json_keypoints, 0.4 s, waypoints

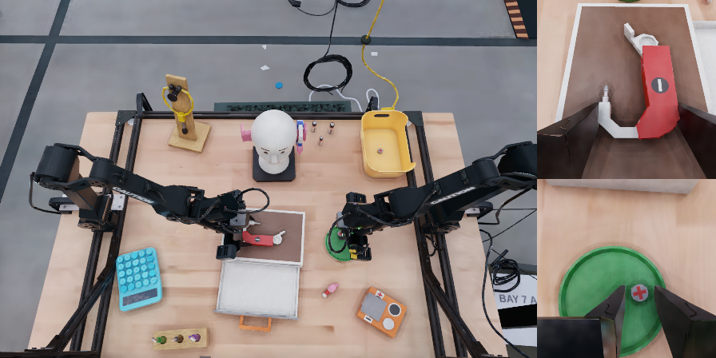R -24 -210 21, 1 43 -90, 100 -1 0, 26. L -35 51 59, -5 -64 -77, -100 7 1, 64. Camera -308 -17 1031, 40 2 -91, 1 -100 -1
{"right": {"points": [-25.5, -261.3, 129.1, -47.6, -209.9, 20.4, -1.1, -210.4, 20.6]}, "left": {"points": [-28.6, 127.8, 150.6, -76.9, 53.9, 59.1, 7.3, 48.1, 58.2]}}

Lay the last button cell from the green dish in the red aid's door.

{"right": {"points": [-24.5, -259.3, 125.4, -34.4, -208.1, 16.9, -14.4, -208.4, 16.8]}, "left": {"points": [-28.6, 127.8, 150.6, -56.7, 52.5, 58.8, -12.9, 49.5, 58.3]}}
